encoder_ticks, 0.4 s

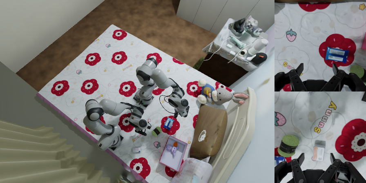R joints -2 -40 71 -164 67 134 86, 176 3 132, -1 13 -99, -96 -26 -2, 82. L joints 1 -21 1 -159 3 137 -17, 369 321 181, 0 3 -100, 28 -96 -3, 89. Camera 296 -279 1729, -24 32 -91, 80 60 0
2028,1593,2856,185,2810,3575,3027,82,2060,1806,2054,241,2083,3605,1854,89

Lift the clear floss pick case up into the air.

1914,1727,2992,215,2900,3694,3026,82,2057,1813,2051,256,2048,3597,1862,90
